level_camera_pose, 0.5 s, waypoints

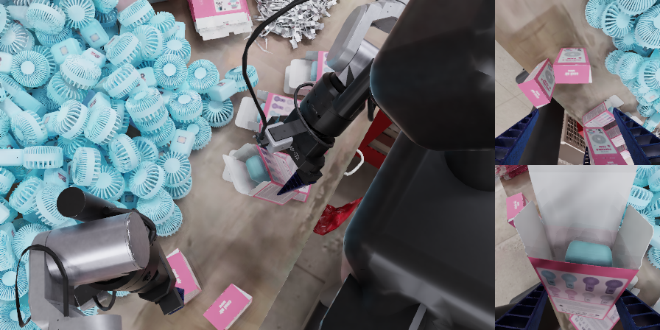R 43 932 292, -55 71 -43, -49 14 86, 78. L -136 862 117, 12 99 6, -48 0 88, 103. Camera 1113, 0 95 32, 100 0 0
R511733323445571457451514586078 L466716279512599506452500588103

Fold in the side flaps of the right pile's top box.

R502738310435558450445510583037 L469717281512599506453500588103
